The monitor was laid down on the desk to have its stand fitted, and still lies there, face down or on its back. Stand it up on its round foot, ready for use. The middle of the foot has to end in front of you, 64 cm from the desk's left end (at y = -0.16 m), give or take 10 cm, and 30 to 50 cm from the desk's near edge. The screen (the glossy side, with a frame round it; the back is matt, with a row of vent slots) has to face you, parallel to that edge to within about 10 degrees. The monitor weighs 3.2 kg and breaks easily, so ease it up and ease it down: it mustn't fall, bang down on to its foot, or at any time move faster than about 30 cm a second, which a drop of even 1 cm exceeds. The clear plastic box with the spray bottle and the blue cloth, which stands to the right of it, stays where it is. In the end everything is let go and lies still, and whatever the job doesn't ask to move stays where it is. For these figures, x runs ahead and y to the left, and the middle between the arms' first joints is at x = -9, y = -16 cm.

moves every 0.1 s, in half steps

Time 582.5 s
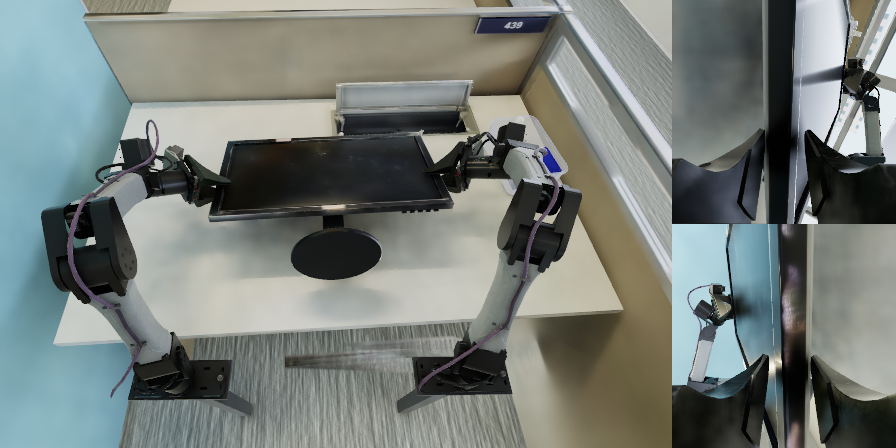C559 R565685403419544538538590477037 L438685393573545551536411528035

R487394514549480518490 L505408513544518498490
R487392514553480516490 L502406513546518497490
R488386515556480512490 L500406513547518499490
R486384516561478509490 L497406515547518501490
R487382518564478508490 L495404516551516503490
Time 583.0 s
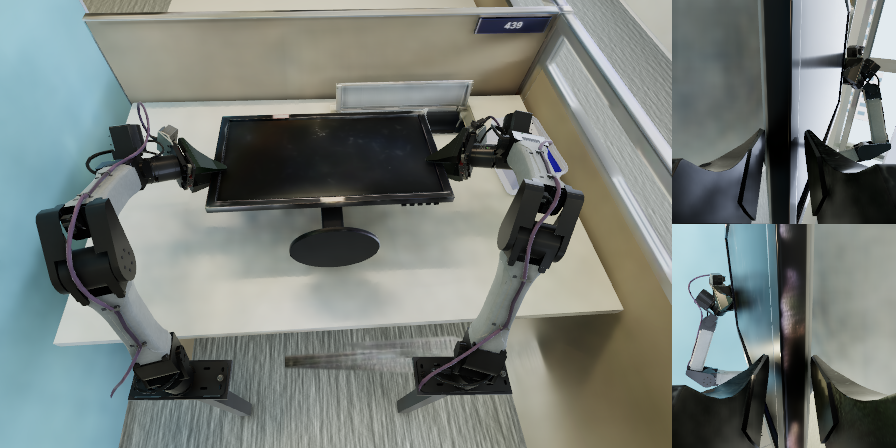C559 R565676405416537540536593490037 L437675396576537553537408512035

R485384519568478506490 L491404518552516505490
R485384519569478503490 L487406518553514507490
R485386523572478499490 L484408522554514509490
R488388529577480497490 L482410527556512509490
R489392535582482494490 L480414535560510512490
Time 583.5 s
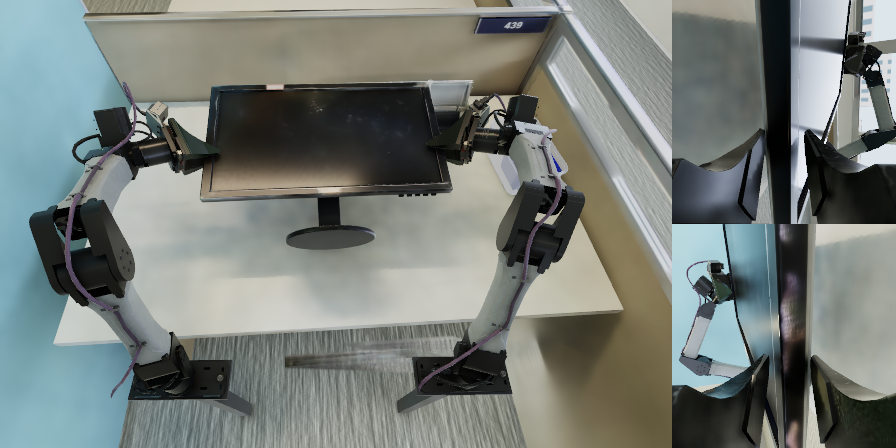C559 R562664409413526541533593513037 L435662400579527555539409488035

R491396540585484490490 L479418542562508516490
R495394552588488487490 L478424549563506517490
R497392560590494483490 L476428559565504518490
R501394572593498480490 L475436569565502518490
R504402579592502478490 L474446581564500519490
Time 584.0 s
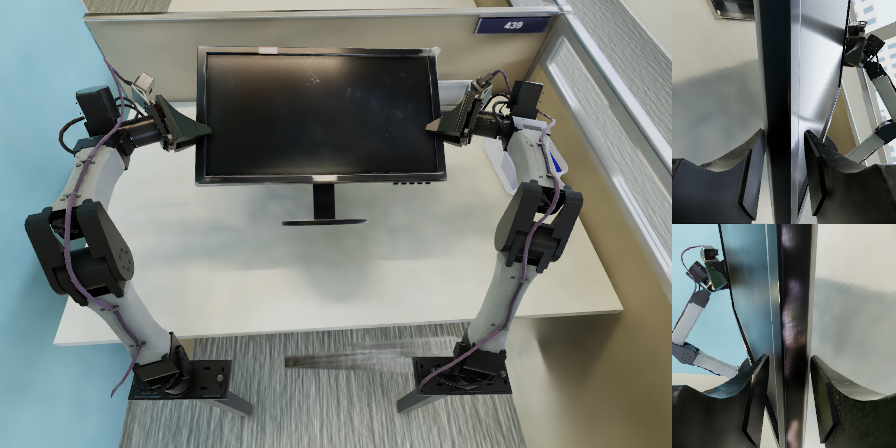C559 R560654414410515542532587538037 L433649406581515557542417463035

R507408589590508479490 L472456591562496520490
R511420596588510478490 L471462598559492519490
R512436604584514480490 L471468602557486520490
R517448613579516480490 L470472609555480519490
R519460616576520482490 L472474613552476518490
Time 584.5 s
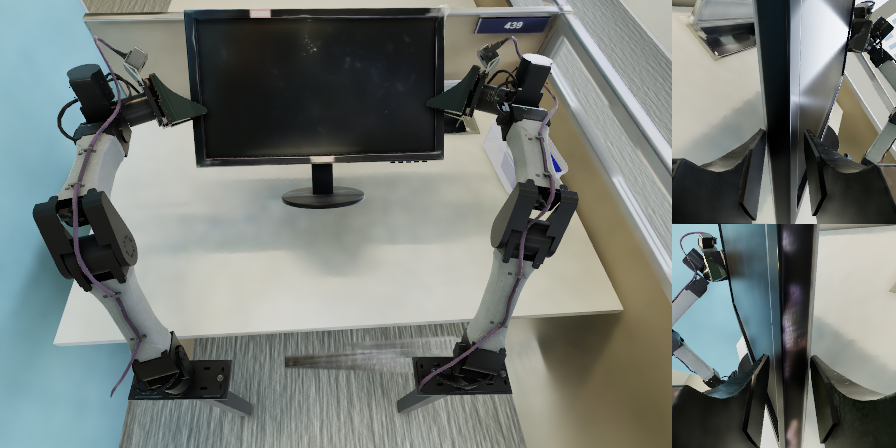C559 R559641422410506542533572561036 L432641414584505554542431441034

R523462621574524482490 L474476616552472518490
R527462619572528483490 L476476616551470517490
R529456618572530483490 L476472616550470515490
R529466613575534484490 L474482612550468515490
R528476609575536484490 L473492610552464514490
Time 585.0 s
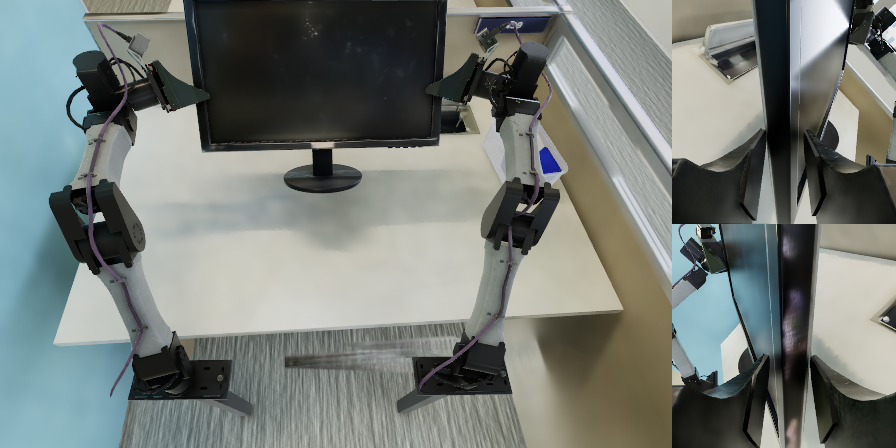C559 R559640432408501540532563571036 L432640424586501552542441431034

R529490597573538485490 L472506595552462514490
R530494590576540486490 L470512587552460514490
R531498578575542484490 L470516574552458514490
R533500569575544484490 L469522563550458515490
R533486557571546486490 L469528554542456512490
